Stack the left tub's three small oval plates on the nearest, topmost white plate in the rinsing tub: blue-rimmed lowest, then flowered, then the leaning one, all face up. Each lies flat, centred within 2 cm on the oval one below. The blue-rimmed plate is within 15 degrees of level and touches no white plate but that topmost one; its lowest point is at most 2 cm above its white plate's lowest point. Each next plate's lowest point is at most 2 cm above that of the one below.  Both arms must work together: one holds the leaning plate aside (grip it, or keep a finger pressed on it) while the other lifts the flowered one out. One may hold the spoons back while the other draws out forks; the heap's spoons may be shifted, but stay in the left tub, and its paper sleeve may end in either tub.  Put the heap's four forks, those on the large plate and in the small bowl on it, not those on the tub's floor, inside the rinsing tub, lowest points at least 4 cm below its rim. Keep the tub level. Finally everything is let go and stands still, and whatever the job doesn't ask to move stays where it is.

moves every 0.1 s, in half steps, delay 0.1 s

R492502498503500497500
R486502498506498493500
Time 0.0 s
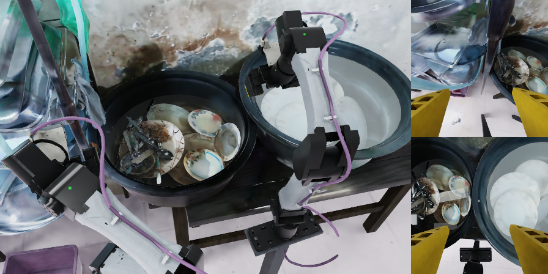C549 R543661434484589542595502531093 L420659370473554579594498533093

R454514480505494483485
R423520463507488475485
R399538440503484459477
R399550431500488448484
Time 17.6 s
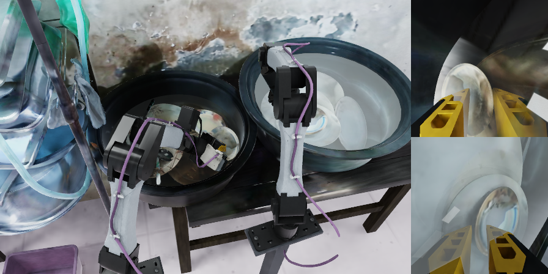C549 R575711460552585489579447469019 L514729427572567519454567442031

R491500502505498506500 L499512504498492506500
R491500502505498506500 L499512504498492506500
R489500501505496506500 L499512504498494506500
R489500501505496506500 L499512504498494506500
R489496501505496506500 L499512504498494506500
R491494504505496504500 L499512504498494506500
R491492504505496504500 L499512504498494506500
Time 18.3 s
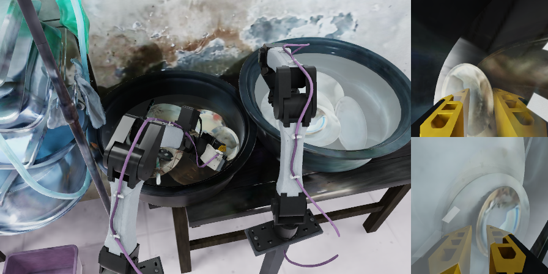C549 R575712460552585489579447469019 L514729427572567519454567442031

R491492502505498504500 L499512504498494506500
R493492502505498504500 L499512504498494506500
R493492502505498504500 L499512504499496504500
R493492502505498504500 L499512504
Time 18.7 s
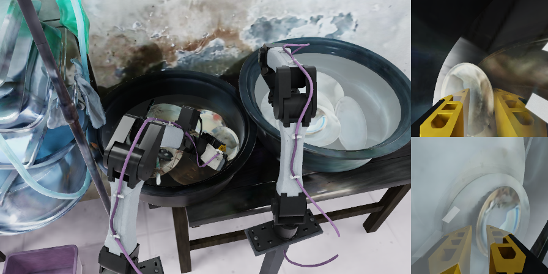C549 R575712460552585489579447469019 L514729427572567520454566440031

R491492502505496504500 L499512502
R491492502505496504500 L499512502
R493492502505498504500 L499504502
R493490502505498504500 L500498500500500500500
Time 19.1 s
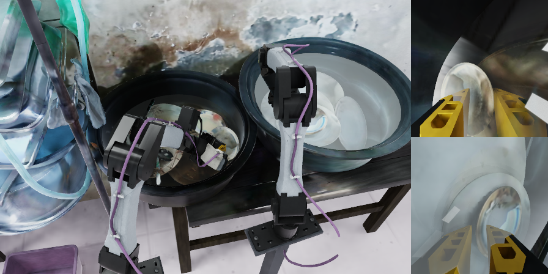C549 R575712460552585489579447469019 L514729427572567520455566440031

R493490502505498504500
R493490502505498504500
R493490502505498504500
R493490502505498504500
R495492503
R496496501
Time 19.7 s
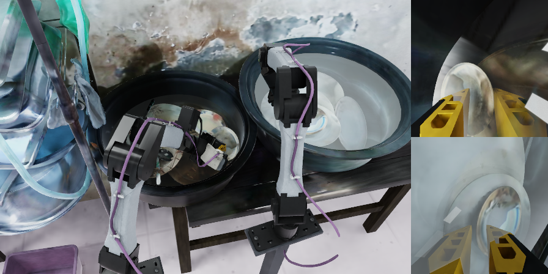C549 R575711460551586491580449468019 L514729427572567520455566440031

hold
hold
hold
L500500500500500500469
R498500501498496499500 L500500500500500500469
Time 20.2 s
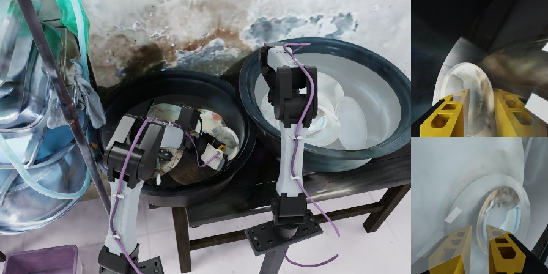C549 R574711460551586491580449468019 L513729427571567520455566440018

L502498499500500500483
L506500495500502500484
L504500493498502501484
L503502490496502501484
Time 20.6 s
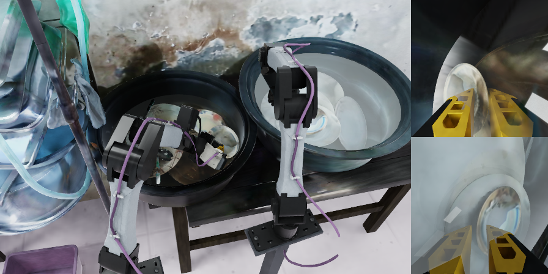C549 R574711460551586491581449469019 L513728427572567520455566440017

L503494490
L503486490
R492482498502500501500 L504466493
R485466496504500499500 L504446495
R474438497506498500500 L507432498
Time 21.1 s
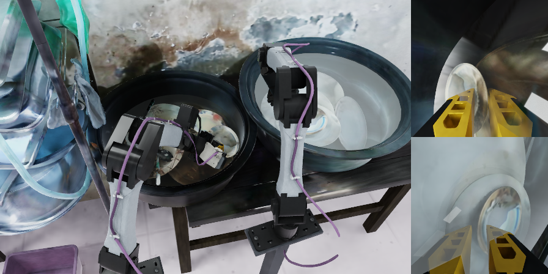C549 R573711460551586492581449470019 L512726428571567521455566440012

R468414497508496500500 L511426497496502501488
R474372495511484499507 L518434487491504502495
R485344487511472497507 L521428485489506501500
R469344477511456499507 L506390495496500501500
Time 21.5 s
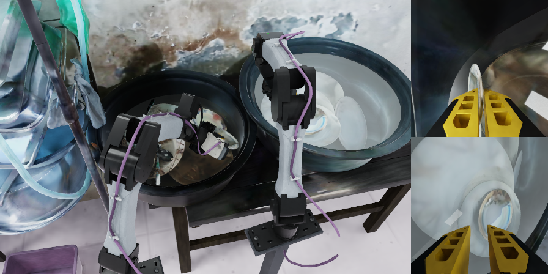C549 R568695463550586504584453473025 L514718430569570519453563438004

R450356471510442503500 L488358505502494501500
R415408469510428501500 L475326501505490497497
R388454476515420500500 L461302491507488496497
R369494477518414501500 L434310462506482495497
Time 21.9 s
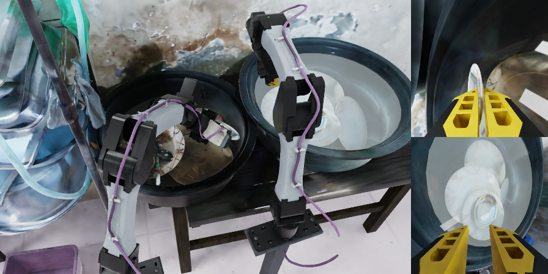C549 R556675457544585527589454498028 L513701431567571519453561436004

R358510488524412503500 L408336438501478498497
R352508499531414507500 L382372412498472499497
R347502504535414508500 L373398399498468499497
R345502503538414511500 L370418388498468499497
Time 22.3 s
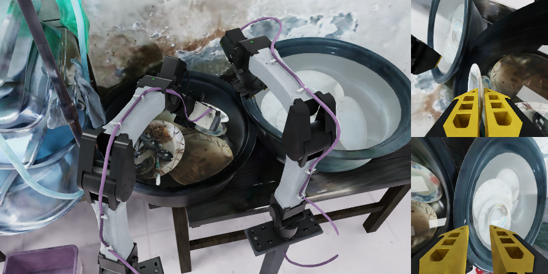C549 R534678449525582551581453536028 L498680421565571529462563432004

R341506502538414511500 L374422389501470498497
R347528504538418513500 L384422391503474497497
R350546509537422515500 L392424390502476492497
R375580516532436513500 L414430400502482492497
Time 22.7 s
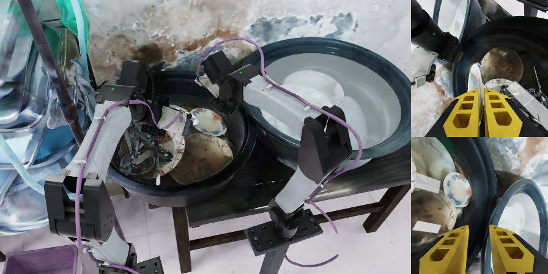C549 R513686443498576565559448562028 L478668406558571541475563426004

R391598525527448514500 L432436412504488493497
R412598531527460516500 L465452434504498493497
R421598535524468519500 L484456454508504494497
R430590534522474519500 L501460467512508493497
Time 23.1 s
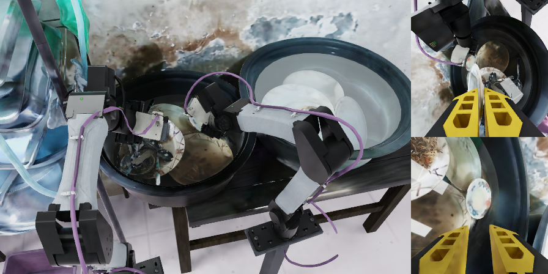C549 R504707442484573567544445571028 L467664397554572544483560422004

R435578531522476519500 L507460477514508494497
R444542529519482520500 L508482488519508493497
R450516527517486520500 L507502496521508493497
R459494526515490519500 L507502498521508493497
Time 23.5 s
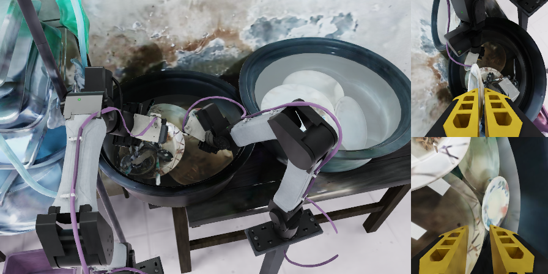C549 R499720443477570568539443572028 L467666395554573542483559421004

R469492520513494514500 L505486504523508494497
R484498518507500510500 L506464508525506493497
R494502521504504507500 L505460504523504492497
R495506517503504505500 L506462500521504493497
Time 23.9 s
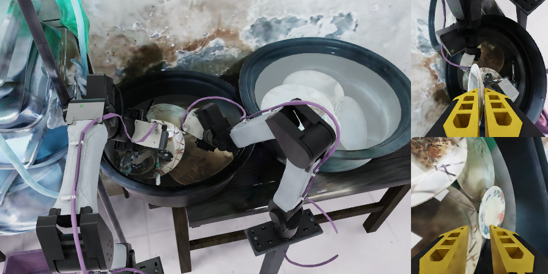C549 R497718445474566570541441570028 L467669396554573542482559421004

R495506517503502505500 L507462498521504493497
R493506517503502505500 L506462500521504493497
R493504517502502507500 L506462500519504493497
R491506516503502505500 L506464500519504493497
R491504516503502505500 L506464500519504493497
R491504516503502505500 L506464500519506493497
R491504516502502507500 L506464500519504493497
R491504516502502507500 L506464500519504493497
R491504516502502507500 L506464500519504493497
R491504516502502507500 L506464500519506493497
R491504516502502507500 L506464500519506493497
R492500514504502507500 L506468500518504495497
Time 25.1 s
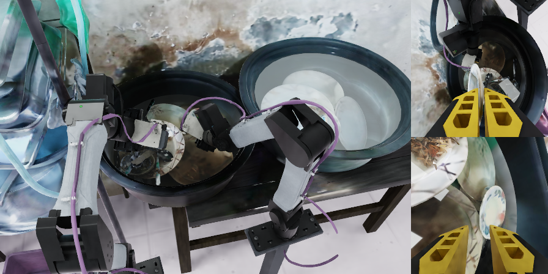C549 R497719445474566570540441570028 L467668396555572543483560422004

R492494512504502507500 L506470502516504494497
R495492509503502505500 L506472502516504494497
R496494505 L506474500514504496497
R498496506 L504474501514504496497
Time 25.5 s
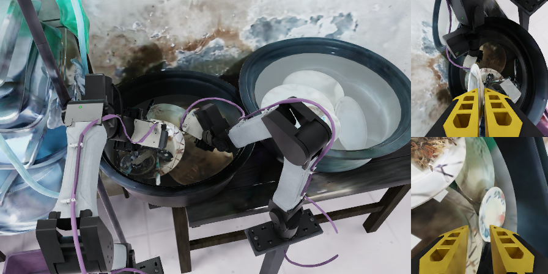C549 R497719446473565571541441569028 L468667396555571544483561423004

R496496505 L504474499514504496497
R496496505 L504474499514504496497
R496496505 L504474499514504496497
R497496503 L504474499514504496497
R496496505 L504474499514504496497
R497496503 L504474499514504496497
R496496505 L504474499514504496497
R496496505 L504478501513504498497
R497496503 L503484503509504498497
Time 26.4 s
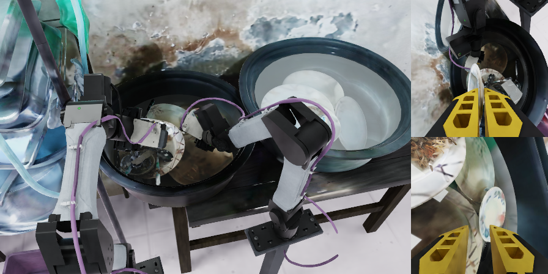C549 R497719446474565571541441569029 L468665395557568546483564425004

R496496505 L501492502506502500497
R496494505 L501496504
R496494505 L499496504
R496494505 L499498504
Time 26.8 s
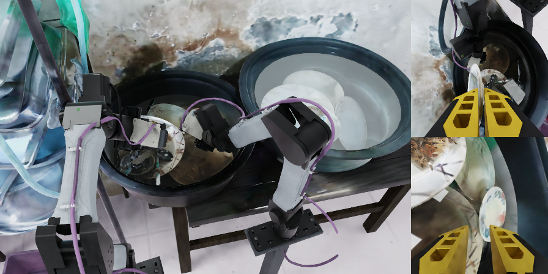C549 R497719446474565571541441570029 L468664395557567547483565426004

R496494505 L499498502
R496494505
R502498513505504506500
R507504519508506507500
R509514527508506507500
